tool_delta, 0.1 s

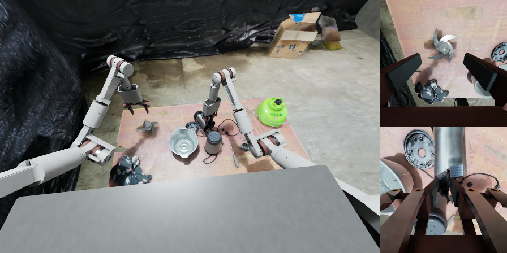R 112 675 435, 1 100 -3, 87 0 50, 24. L -295 614 463, -1 100 0, 100 1 9, 77. Base. Head -6 59. Camera 804, 0 86 51, 100 0 0

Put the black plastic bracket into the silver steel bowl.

R487391492500501499476 L500500500500500500501 B500500500
